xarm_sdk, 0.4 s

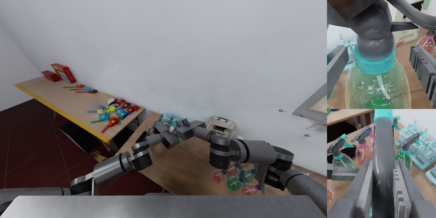R 502 -103 385, 72 39 -57, 48 -88 0, 12. L 489 -97 345, 57 -73 -37, -79 -62 -1, 47. Base. Camera 77 0 895, 75 0 -66, 0 -100 0
right.set_servo_cartesian([501.6, -103.3, 385.1, 179.8, -54.9, 28.6])
right.set_gripper_position(134)
left.set_servo_cartesian([489.2, -97.0, 345.4, -178.5, -68.2, -53.4])
left.set_gripper_position(507)
base.move(0.0, 0.0, 0.0)

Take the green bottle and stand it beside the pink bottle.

right.set_servo_cartesian([501.6, -103.2, 384.9, 179.8, -54.9, 28.6])
right.set_gripper_position(0)
left.set_servo_cartesian([492.0, -100.3, 343.5, -178.5, -68.2, -53.4])
left.set_gripper_position(505)
base.move(0.0, -0.1, 0.0)
